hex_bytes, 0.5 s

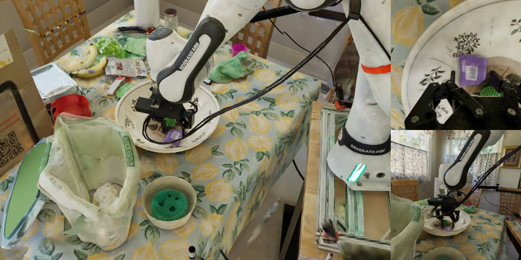R -56 937 893, 9 99 -6, -92 11 37, 66. Camera 977, 1 72 69, 100 -1 0

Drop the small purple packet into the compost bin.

80380084A800800800415
